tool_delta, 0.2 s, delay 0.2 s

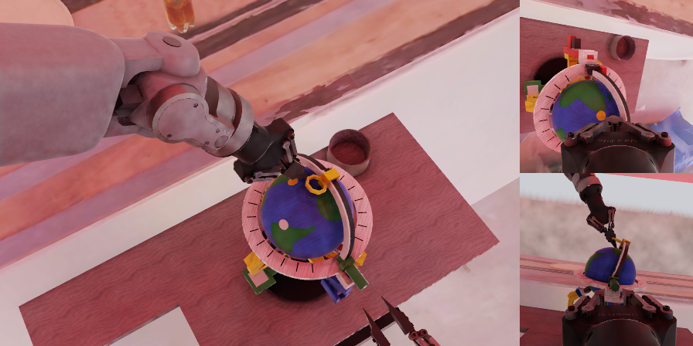R 162 760 179, -52 0 85, 85 -13 51, 27. L 61 690 354, 55 83 10, 67 -51 54, 0. Camera 882, 0 89 46, 100 0 0

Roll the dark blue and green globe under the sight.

R500500500500500500501 L501509488500500500500
